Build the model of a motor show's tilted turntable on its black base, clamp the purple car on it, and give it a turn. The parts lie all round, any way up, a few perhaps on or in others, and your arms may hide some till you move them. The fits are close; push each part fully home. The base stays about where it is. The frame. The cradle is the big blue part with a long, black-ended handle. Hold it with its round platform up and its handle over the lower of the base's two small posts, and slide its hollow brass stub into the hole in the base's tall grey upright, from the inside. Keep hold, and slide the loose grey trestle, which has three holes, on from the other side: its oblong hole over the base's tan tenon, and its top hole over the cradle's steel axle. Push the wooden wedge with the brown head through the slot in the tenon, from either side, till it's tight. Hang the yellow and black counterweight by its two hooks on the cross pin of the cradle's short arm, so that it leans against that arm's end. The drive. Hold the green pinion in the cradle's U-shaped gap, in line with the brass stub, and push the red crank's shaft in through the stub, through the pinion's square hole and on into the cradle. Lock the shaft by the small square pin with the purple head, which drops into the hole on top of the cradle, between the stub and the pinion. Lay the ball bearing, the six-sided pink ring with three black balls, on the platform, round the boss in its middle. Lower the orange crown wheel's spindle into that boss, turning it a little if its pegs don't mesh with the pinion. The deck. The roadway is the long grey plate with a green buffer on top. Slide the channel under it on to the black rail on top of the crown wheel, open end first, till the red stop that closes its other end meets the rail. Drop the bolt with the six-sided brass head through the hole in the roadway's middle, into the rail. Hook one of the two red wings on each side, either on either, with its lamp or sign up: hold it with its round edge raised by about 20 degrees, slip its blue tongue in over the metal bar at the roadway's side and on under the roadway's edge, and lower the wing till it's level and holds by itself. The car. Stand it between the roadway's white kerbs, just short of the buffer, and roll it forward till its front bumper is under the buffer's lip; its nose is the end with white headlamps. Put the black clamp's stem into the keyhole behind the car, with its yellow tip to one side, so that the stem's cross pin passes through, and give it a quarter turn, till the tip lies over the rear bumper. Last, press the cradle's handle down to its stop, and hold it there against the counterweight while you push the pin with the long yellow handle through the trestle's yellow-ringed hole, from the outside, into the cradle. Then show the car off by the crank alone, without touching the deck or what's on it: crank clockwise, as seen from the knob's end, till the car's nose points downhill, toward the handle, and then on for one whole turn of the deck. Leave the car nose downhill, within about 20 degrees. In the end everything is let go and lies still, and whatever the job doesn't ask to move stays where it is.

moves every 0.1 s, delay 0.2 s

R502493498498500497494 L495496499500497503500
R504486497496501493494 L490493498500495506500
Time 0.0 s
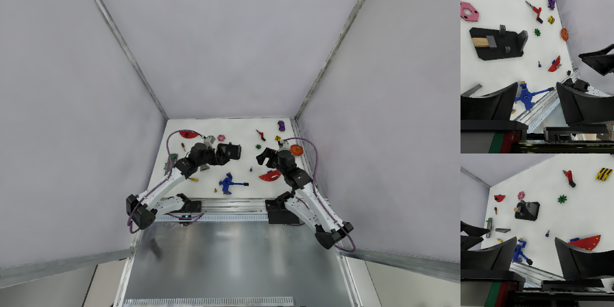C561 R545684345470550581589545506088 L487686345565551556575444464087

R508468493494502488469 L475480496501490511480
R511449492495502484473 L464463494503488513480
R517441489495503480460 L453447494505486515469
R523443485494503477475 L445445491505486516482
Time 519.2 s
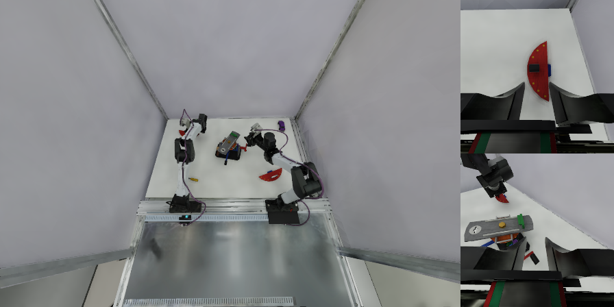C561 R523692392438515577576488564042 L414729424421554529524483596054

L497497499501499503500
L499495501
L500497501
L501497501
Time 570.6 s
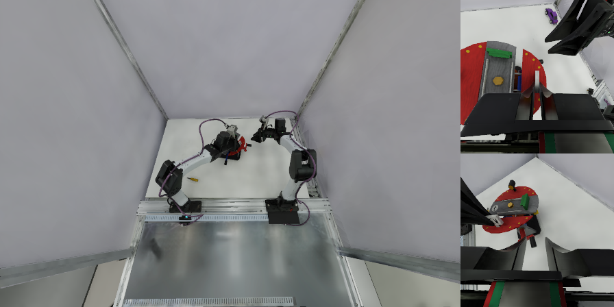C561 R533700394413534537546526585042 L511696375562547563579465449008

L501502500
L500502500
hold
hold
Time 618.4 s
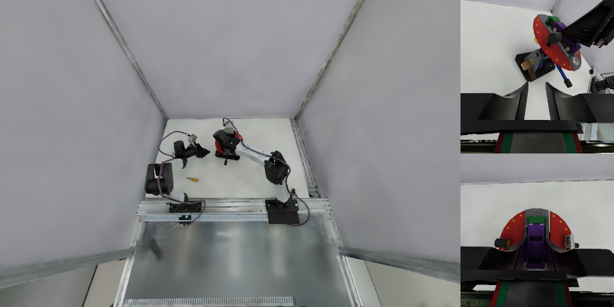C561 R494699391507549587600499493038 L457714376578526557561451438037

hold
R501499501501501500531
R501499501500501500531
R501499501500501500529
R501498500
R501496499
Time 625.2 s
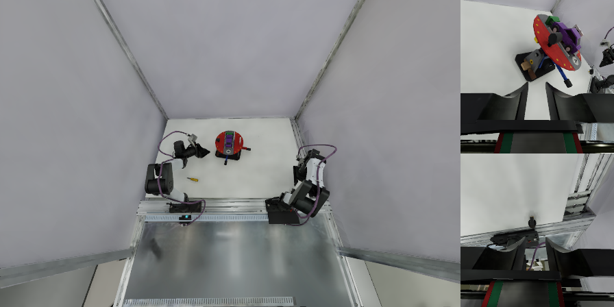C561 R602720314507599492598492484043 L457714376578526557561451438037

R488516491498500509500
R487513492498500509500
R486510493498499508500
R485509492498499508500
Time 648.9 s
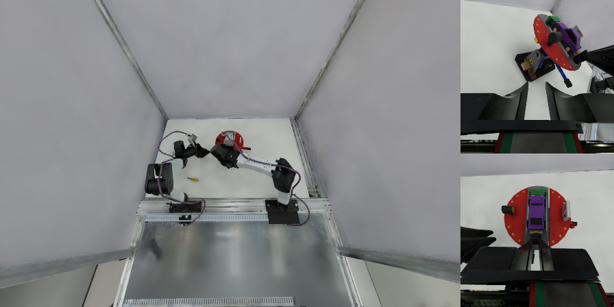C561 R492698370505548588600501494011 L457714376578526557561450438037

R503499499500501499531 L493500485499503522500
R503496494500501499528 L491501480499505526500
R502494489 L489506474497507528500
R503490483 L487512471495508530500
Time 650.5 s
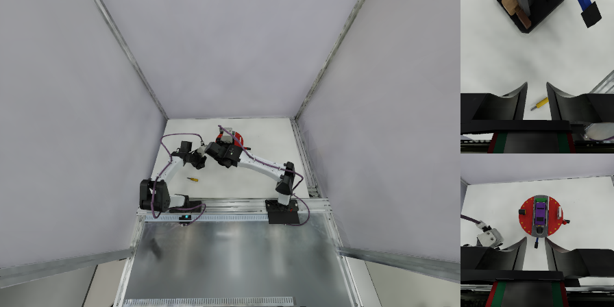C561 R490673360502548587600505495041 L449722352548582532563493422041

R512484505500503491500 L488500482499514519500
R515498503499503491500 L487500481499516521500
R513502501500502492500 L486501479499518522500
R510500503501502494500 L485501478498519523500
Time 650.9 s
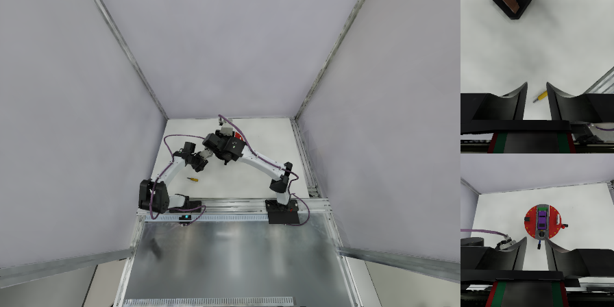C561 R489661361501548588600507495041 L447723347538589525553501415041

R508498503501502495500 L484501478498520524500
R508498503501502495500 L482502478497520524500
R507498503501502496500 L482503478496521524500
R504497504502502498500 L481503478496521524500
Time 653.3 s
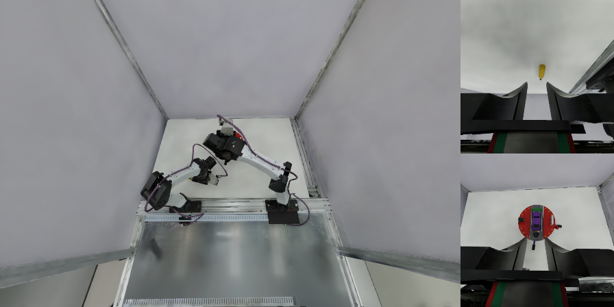C561 R492661362506547588600500493041 L437731331478597509476504403041

L498500498
hold
hold
hold
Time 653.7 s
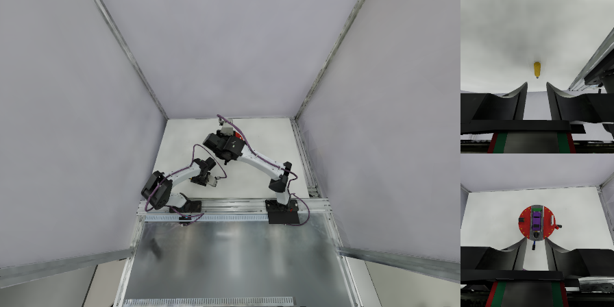C561 R492661362506547588600500493041 L435731329474596506474500403041

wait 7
L500507501
L498514501
L497519502
L496521501
L497518504
L498515505
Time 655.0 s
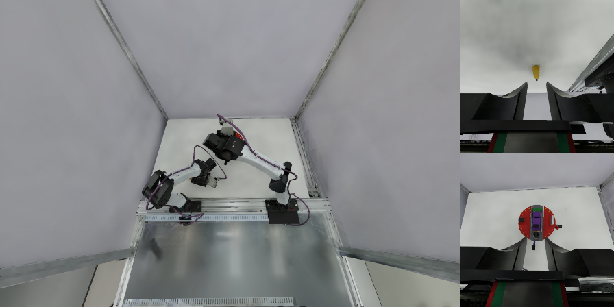C561 R492661362506547588600500493041 L435734329473596506474499403041

L498511505
L498510504
L497510503
L497510502
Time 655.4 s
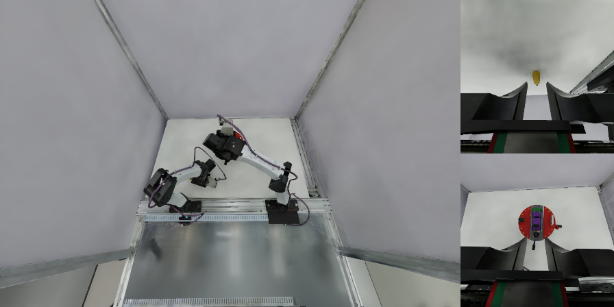C561 R492661362506547588600500493041 L434737329474596506474499403041

L497509501
L498508502
L498508502
L497508501
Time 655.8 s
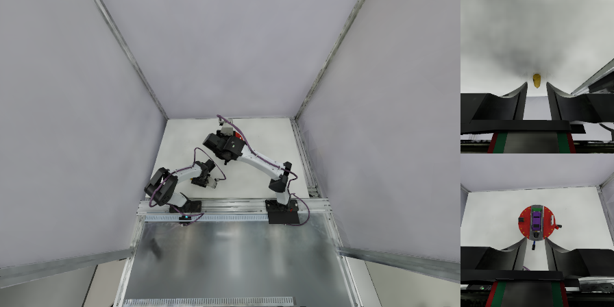C561 R492661362506547588600500493041 L434739330474596506474499403041

L497506501
L497504501
L498503501501500500489
L498503500501500500489
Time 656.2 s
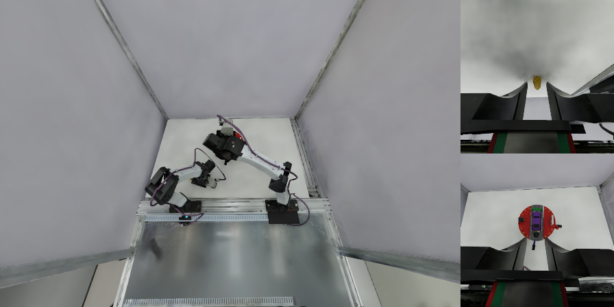C561 R492661362506547588600500493041 L434741330474596506474499404041

L497503500501500500492
L497502500
L499501501
L500499502
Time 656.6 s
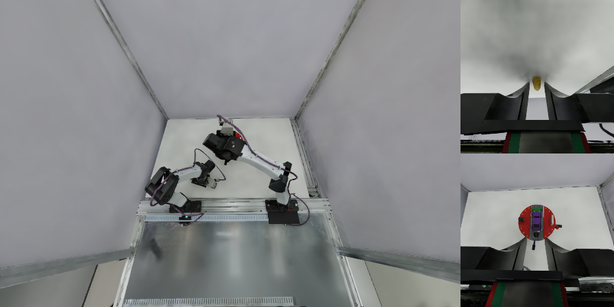C561 R492661362506547588600500493041 L433741330475596507474500404032

L500499502501500500468
L500499501500500501468
L500499500500500501480
L500500500500500500485
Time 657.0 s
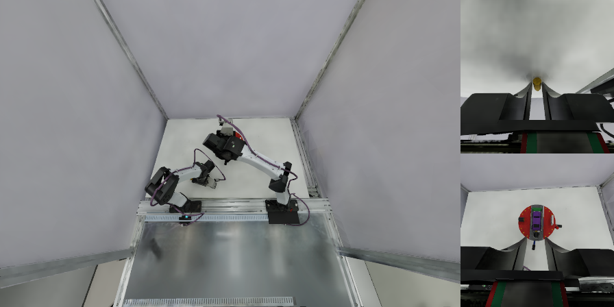C561 R492661362506547588600500493041 L433742330474596507474500404017

L500500500500500500486
L500500500500500500485
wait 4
L500490500
L500480500
L501465501501497499490
L503452504502494498490
L503457505502494498490
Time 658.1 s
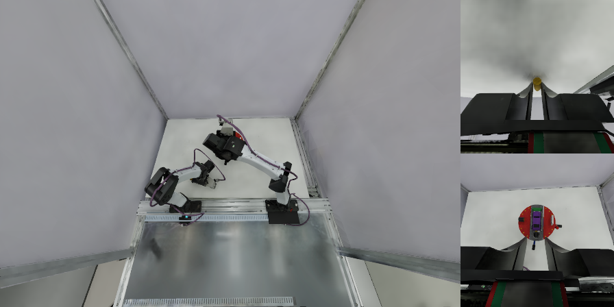C561 R492661362506547588600500493041 L432739329474596507474499404015

L502465502502487497490
L499472499500481497490
L502475501501475495490
L506476505503472492490
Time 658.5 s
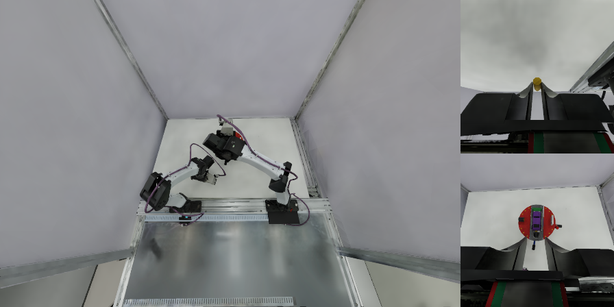C561 R492661362506547588600500493041 L434729332476597509479504402015

L508482504503471492490
L509486503502471492490
L510488504502470491490
L512488506502470491490
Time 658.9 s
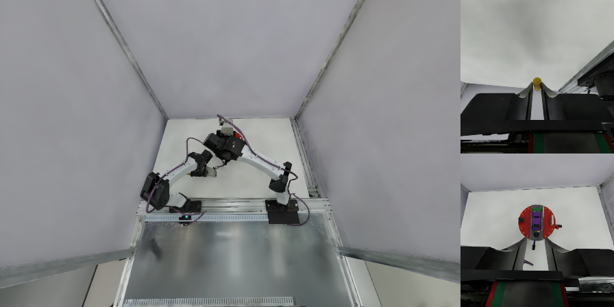C561 R492661362506547588600500493041 L434723335478597508502509400015

L512489507502471491490
L513490507502473491490
L513492507502474491490
L512492507502474491490
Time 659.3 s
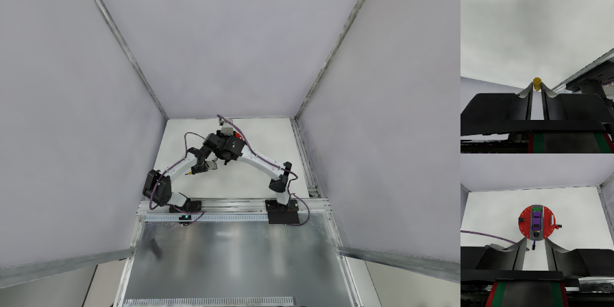C561 R492661362506547588600500493041 L436721337482598506531511405015

L513493508502475491490
L513493509502476491490
L514493510502476491490
L514493511502476491490
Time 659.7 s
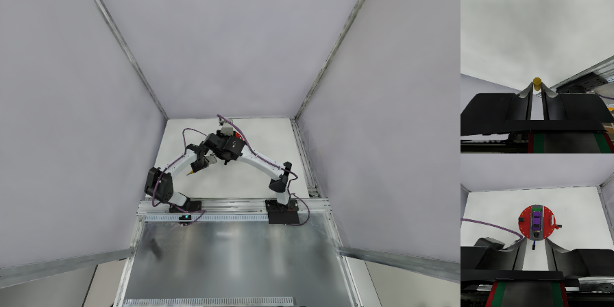C561 R492661362506547588600500493041 L437720339486599505549511413015

L514493512502476492490
L514493512502477492490
L514493512502476491490
L514494513502476491490
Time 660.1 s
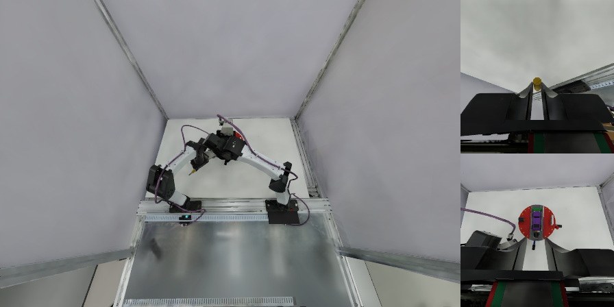C561 R492661362506547588600500493041 L439719342489599504566510425015

L514494514502475491490
L515494515502476491490
L516494516502476491490
L516493517502476490490
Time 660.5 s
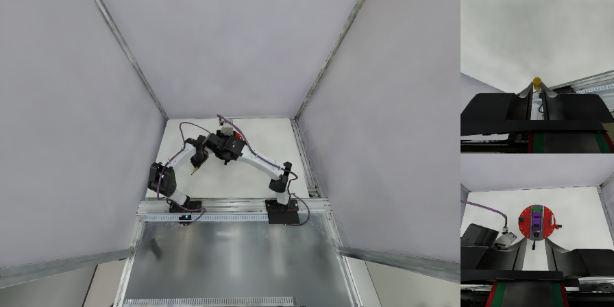C561 R492661362506547588600500493041 L441719345493600504580508440015

R497515496495499499490 L516493518502476490490
R495529492491497497490 L515494519502475490490
R493542489487497496477 L515494518502477491490
R492550487484497496484 L514494517501478491490
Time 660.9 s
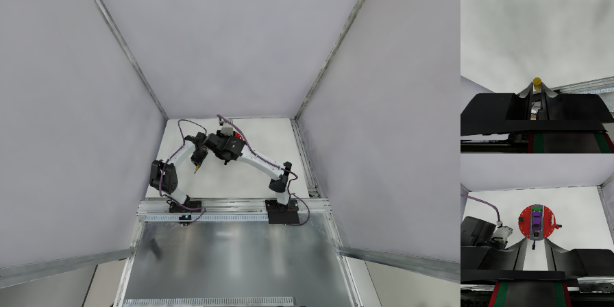C561 R492662362506548587600500493035 L443719348497600504591504458015

R491550487484497497489 L514494518502480491490
R491555488483498496490 L514494520502479491490
R491559489483498495491 L514494521502479491490
R490556491484499496495 L515494522503479491490
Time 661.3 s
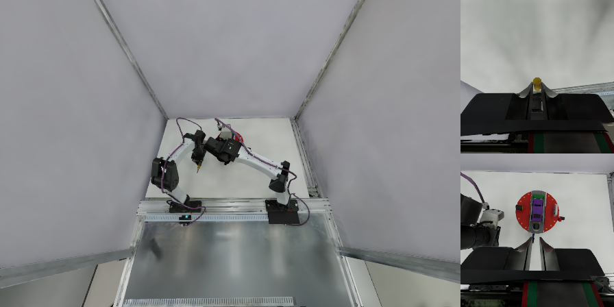C561 R491674358505559581600495497014 L444719351500600503597500476015

R489560493484500496496 L515494523503478491490
R487562494485500497500 L515493525503477490490
R488556496487500497500 L514493525503479491490
R488556497488500498500 L514494528503477490490
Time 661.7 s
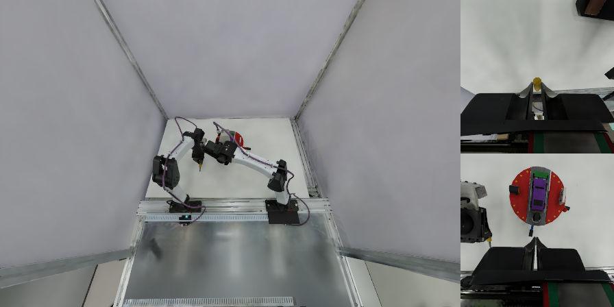C561 R491687355506569572600491500000 L446719354503600503600497494015

R488555499489501499500 L514494529503476490490
R490545500491501499500 L513494525503480491490
R491546503493501499500 L513494528503479490490
R492546505494501500500 L513494529503477490490
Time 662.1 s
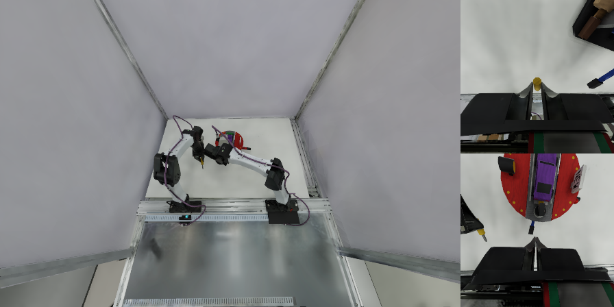C561 R489700354508577564599488502000 L447720359507600503599493513015

R493538504496501500500 L514494534503474489490
R493529503497501499500 L513494537503472488490
R492519503 L513494537502471488490
R494515501 L512494538502470488490
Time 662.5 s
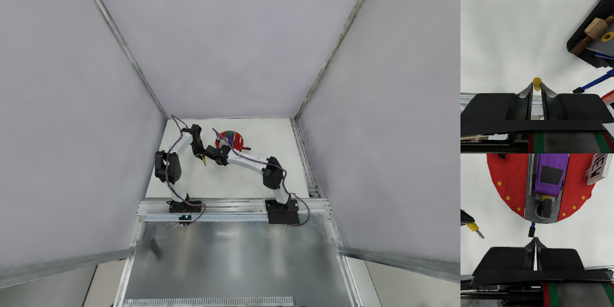C561 R489709355509580560599488501000 L448720364511599504594488533015

R495514501 L512494538502471488490
R495514500 L511494538502471487490
R496513500 L511494539502471487490
R497508499 L510494540502471487490
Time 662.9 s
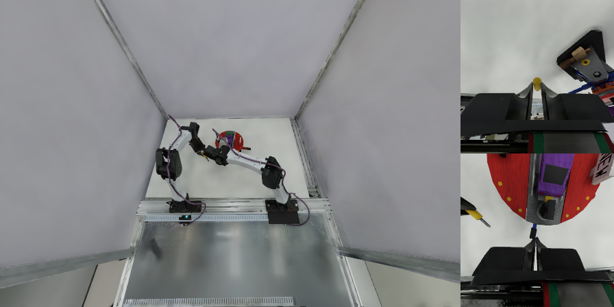C561 R488710355509580560599488501000 L449722371516599506581484556015

R497501500 L509495541502471487490
R498497500 L509496541501471487490
R498496500 L508497542501471487490
R499496501 L508498542501471486490
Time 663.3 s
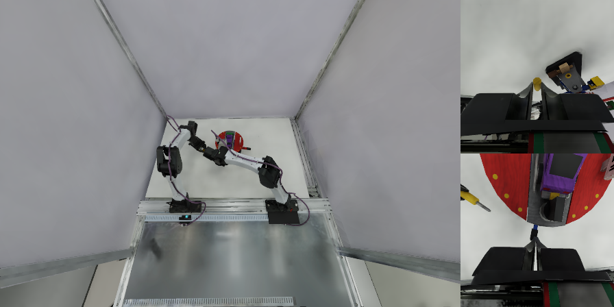C561 R488714355511580558599486501000 L450723379520597509562480576015

R499496501 L509501541501472486490
R499496501 L510502539501474487490
R498496500 L511500534502479489490
R499496500 L513499528504484491490
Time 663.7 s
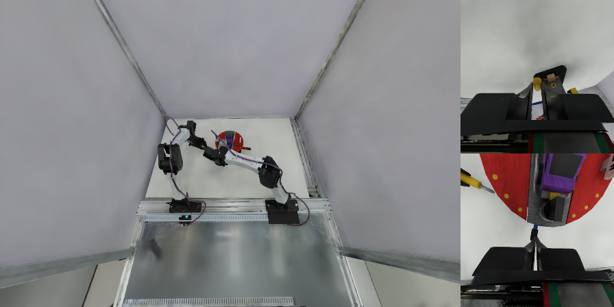C561 R488714355511580558599486501000 L450727387525596512539479590015

R500498501 L514498523505489492490
L514499519505492493490
L513502513503494493490
L513504508501496494490
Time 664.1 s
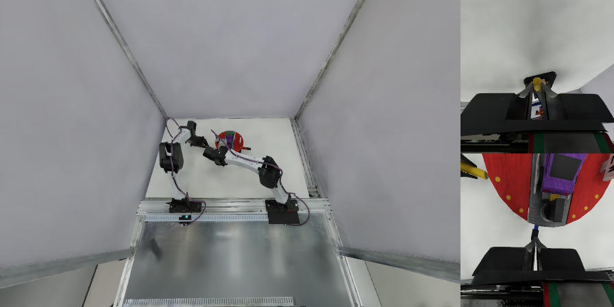C561 R487713356510580559599487501000 L451729392527595516525477594015

L515505504500497495490
L517503503500499495490
L519502501501499495490
L517501502501500496490
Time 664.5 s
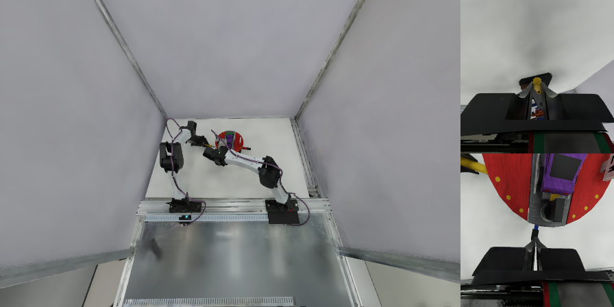C561 R487713356510580559599487501000 L452730394527594518520476595015

L514501502501499496490
L511498503501499496490
L509498503501499496490
L509499503501500496490
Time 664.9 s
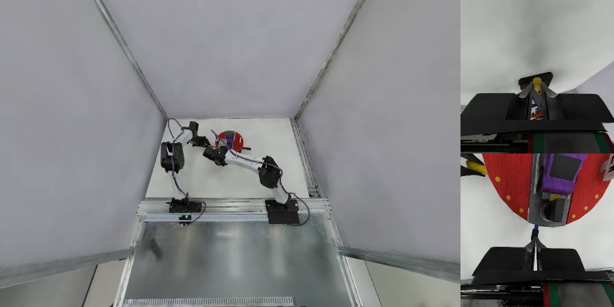C561 R487713356510580559599487501000 L455731394528594518520476595015

L509499503501500496490
L508499502501500496490
L507500501
L504501500
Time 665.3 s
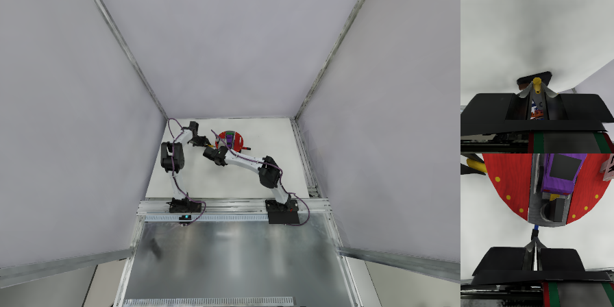C561 R487713356510580559599487501000 L456730394529594519519475595015

hold
hold
hold
hold
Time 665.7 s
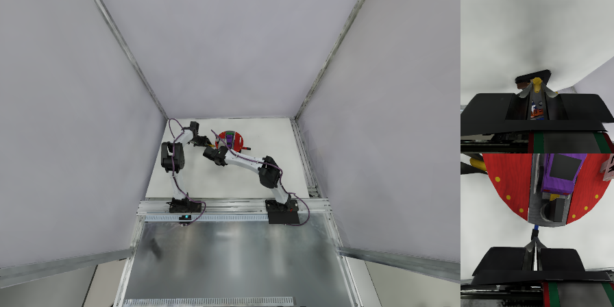C561 R487713356510580559599487501000 L457730395531593520519474595015

R500502500 L501501499
R500505500 L502501499
R500508500 L503501499500500502490
R501510500 L504501499
R503512499 L502501499
R503512499
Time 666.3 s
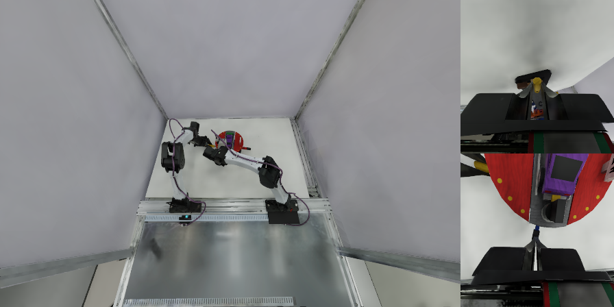C561 R487714356509580559599488500000 L458731394532593519519474595015

R502513498502500499500 L497501501500499503490
R502514499505500499500 L496500501500499503490
R502515499508500498500 L496500502
R503511501511501497500 L497500501
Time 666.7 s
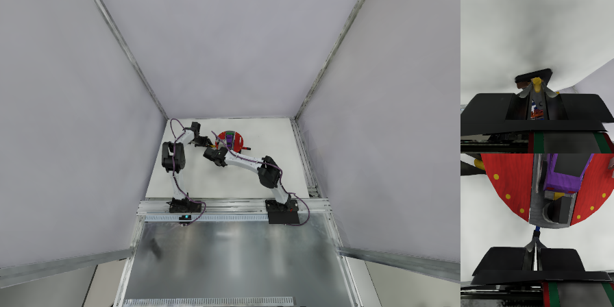C561 R487717356509580559599488500000 L459731394532593519519474595015

R502509501512501497500 L497499501
R502509501512501497500
R503510502513501498500
R503511502513502498500
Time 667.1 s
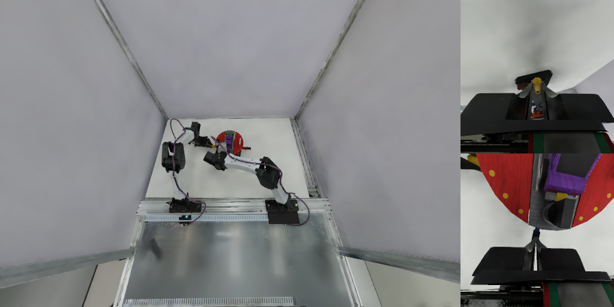C561 R487721356511575565599486500000 L458731394530594519519475595015

R503510502513502498500 L501498500
R502509503513502498500 L501498501
R502507503510502499500 L501498501
R502508504510502499500 L501498502
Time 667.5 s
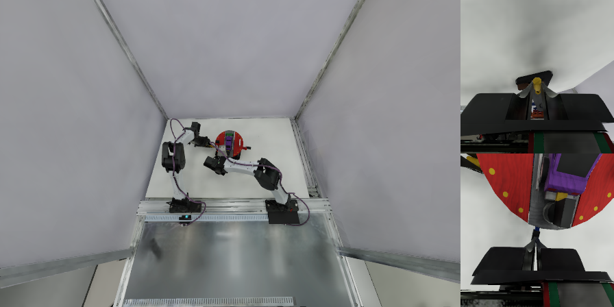C561 R487724356512568572599483499000 L458731394529594519519475595015

R502509504510502499500 L501498502
R503510504510502498500 L501498502
R504510504509502498500 L501498502
R504511504509502498500
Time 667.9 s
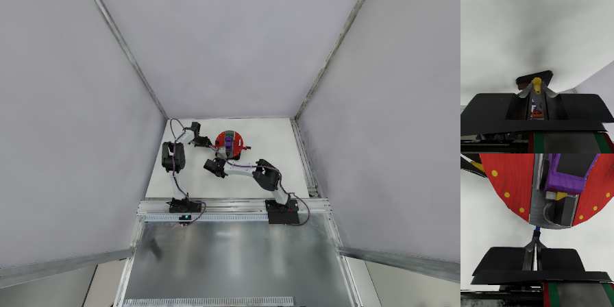C561 R487725356512562577599483498000 L458731394529594519519475595015

R504512504508502497500
R505511503507502497500
R505510502505502496500
R506511501504501496500
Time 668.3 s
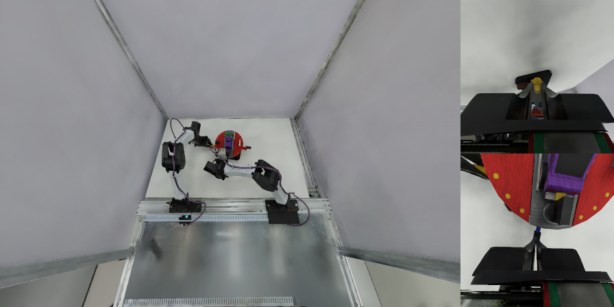C561 R487726357512558581599485497000 L458731394529594519519475595015

R507512500503501495500
R507512500502501495500
R507512500502501495500
R507512500501501495500
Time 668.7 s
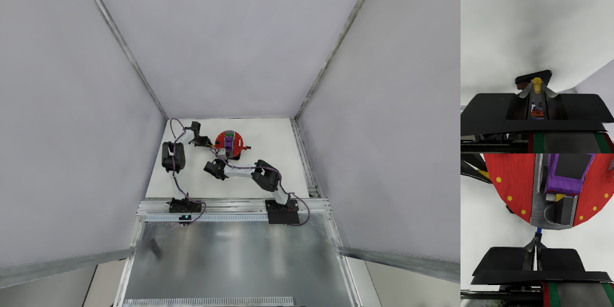C561 R486725357512556582599486496000 L458731394529594519519475595015

R507511500500501496500
R506508499500501496500
R503503499
R503502499
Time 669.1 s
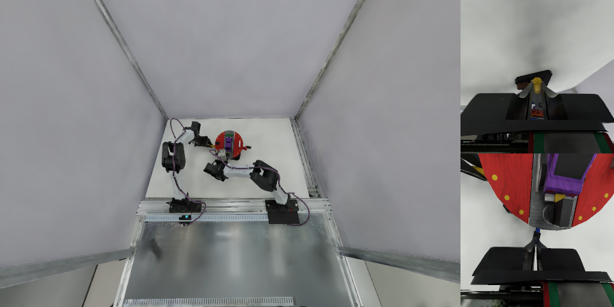C561 R487728357514554583598483495000 L458731394529594519519475595015

R503502499
R502502499
R502502499
R502502499
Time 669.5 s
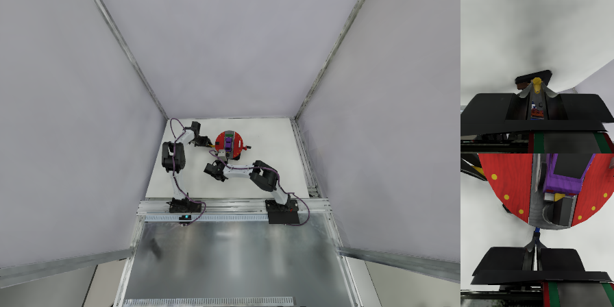C561 R487728357514553584598482495000 L458731394529594519519475595015

R501502499
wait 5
L502501499
L504501498
L504501499
